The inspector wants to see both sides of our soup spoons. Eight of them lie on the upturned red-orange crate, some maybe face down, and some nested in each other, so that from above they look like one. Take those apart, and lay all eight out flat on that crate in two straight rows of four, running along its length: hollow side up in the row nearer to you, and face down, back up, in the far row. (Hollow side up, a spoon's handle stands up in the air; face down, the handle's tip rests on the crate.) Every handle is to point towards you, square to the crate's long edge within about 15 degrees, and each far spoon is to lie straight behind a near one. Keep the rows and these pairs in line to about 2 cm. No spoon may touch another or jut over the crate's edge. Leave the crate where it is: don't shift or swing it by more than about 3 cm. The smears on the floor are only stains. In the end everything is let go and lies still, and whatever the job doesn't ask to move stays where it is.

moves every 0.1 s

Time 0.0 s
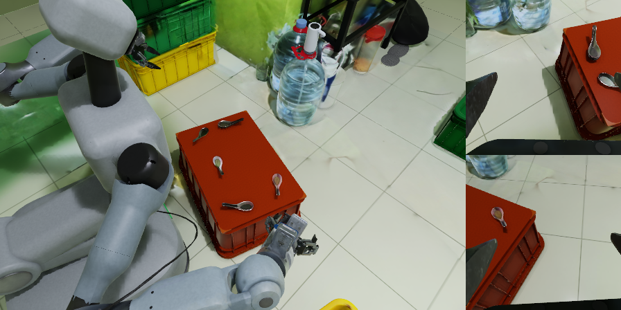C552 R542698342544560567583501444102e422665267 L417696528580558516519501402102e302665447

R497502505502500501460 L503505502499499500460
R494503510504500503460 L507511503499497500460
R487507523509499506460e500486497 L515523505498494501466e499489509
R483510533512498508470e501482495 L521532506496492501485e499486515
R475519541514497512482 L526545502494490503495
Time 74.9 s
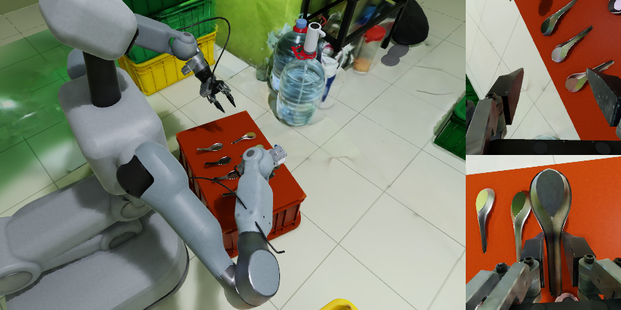C552 R529748423522586546552530420018e505677297 L490718479557572461423563504058e360638520

R509515504476509492490 L483503527487478516500
R510520502479508493490 L483502530486477514500
R508526502483506495490 L483502531486476513500
R507531499489504497490e510506528 L483503531485476511500
R504533500495503499490e507500515 L483503530484476510500
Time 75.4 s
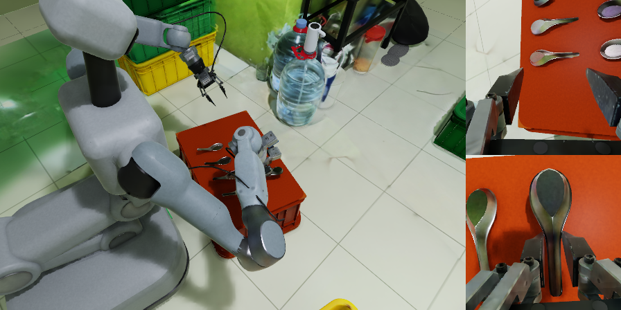C552 R532759424534592518544501410018e512691320 L480720492555575464419538455058e351640516

R504528497497502499490 L482505531483476508500
R501523498 L482505530483475506500e475512488
R499515498 L480507530483475505500e473512486
R499510498e504494500 L481505529483475504500
R500505499500500500527e506491501 L484504527486477503500
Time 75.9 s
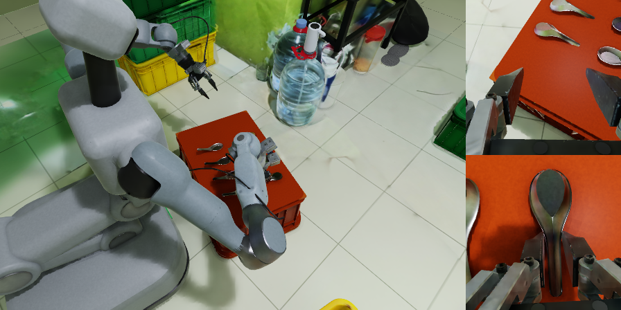C552 R532767424535592516543500410020e513691321 L471722507563570468446511417058e339645510

R503502499500500500527 L486504524488480501500
R502502499500500500522 L490503516491487500500
R501501499500500500507 L492504511494491501500
R501501499 L497501505497496500500
Re504495502 L498501501
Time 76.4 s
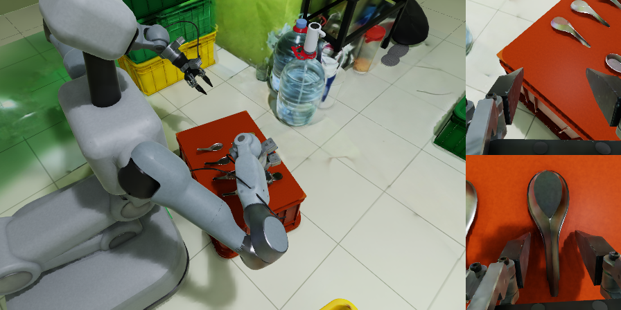C552 R532767423535592516543500410043e514689321 L467723513569567472462500408058e334646506

Re504495502
hold
hold
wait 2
R501496499
R501491499
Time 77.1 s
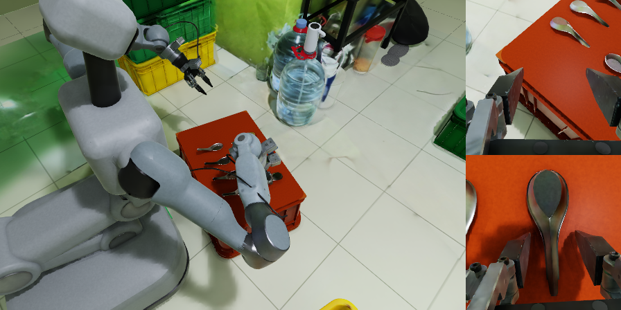C552 R532767423535593516543499410043e515687320 L467723513569567471462500408058e334646506

R501479499
R501470499500499499500
R504464490502495499517e506473480
R506463481504491499517e501463463
R512467465505487497512
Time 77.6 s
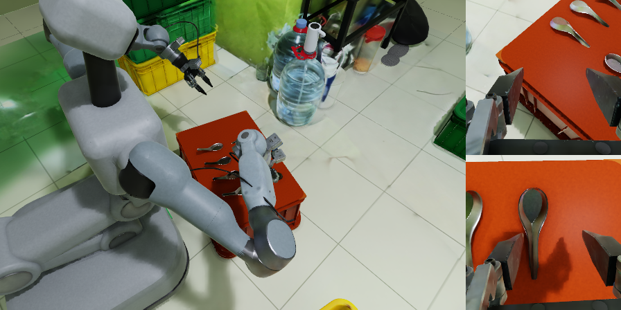C552 R535752417534591522551502414058e514675310 L467723513569567471462500408058e334646506

R511471458507484497500
R514475448507483496500
R512477447507482496500
R512479445506482496500
R513479444506483495500
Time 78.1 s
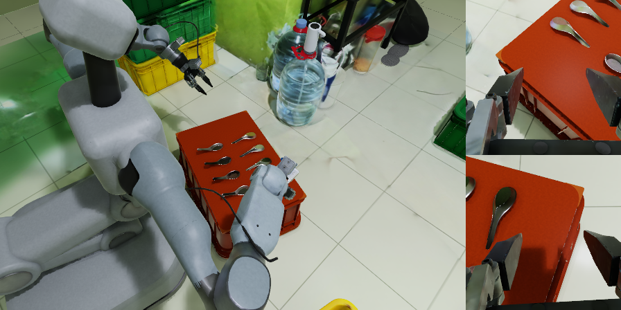C552 R543738393530584546577508436059e495645278 L467723513569567471462500408058e334646506

R515481443506484494500
R516482442507485494500
R517482442507486493500
R519482440507486492500e476456501
R517485447506488492500e487466504
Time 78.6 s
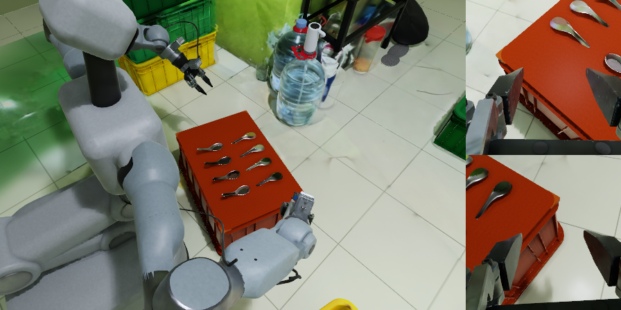C552 R550727368524571566593504462059e476622271 L467723513569567471462500408058e334646506

R516488450504490492500
R510492467503493495500
R509497475501497497500
R504499490
R502501495
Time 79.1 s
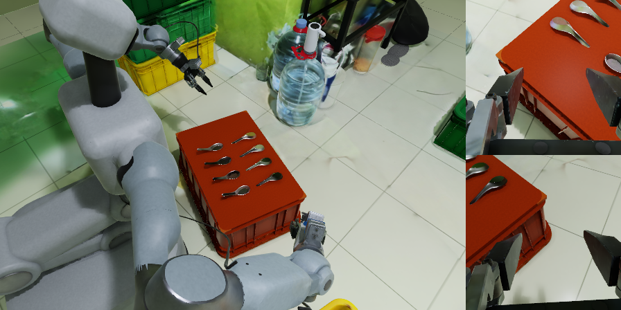C552 R555723356522567571596499471059e474617272 L467723513569567471462500408058e334646506

hold
hold
hold
hold
hold
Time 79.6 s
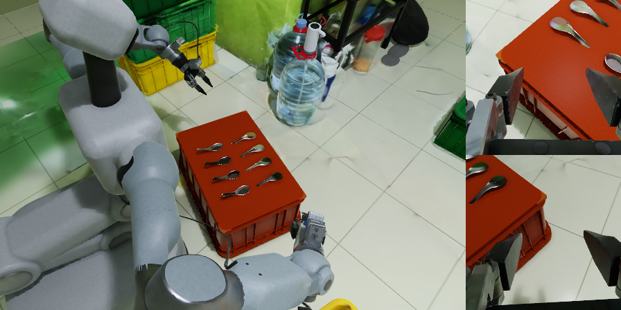C552 R555723355522567571596499471059e474617272 L467723513569567471462500408058e334646506

hold
hold
hold
hold
hold
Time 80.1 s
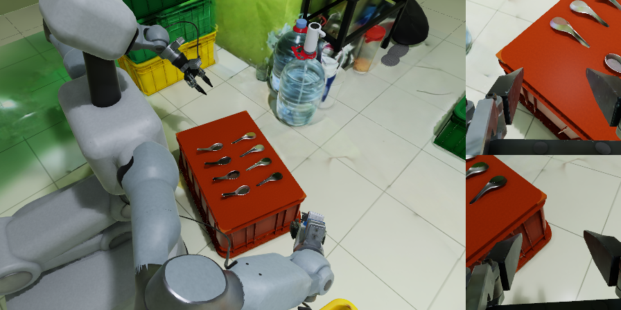C552 R555723356522567571596499471059e474617272 L467723513569567471462500408058e334646506

hold
hold
hold
hold
hold
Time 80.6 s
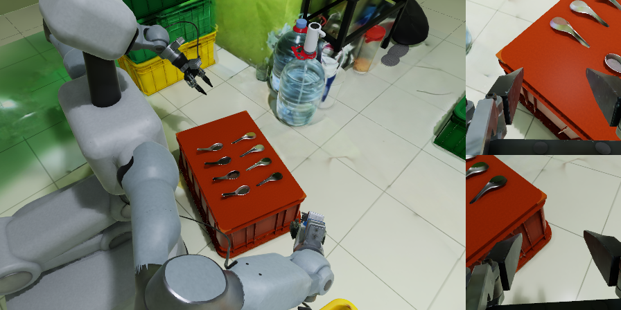C552 R554723356522567571596499471059e474617272 L467723513569567471462500408058e334646506

done
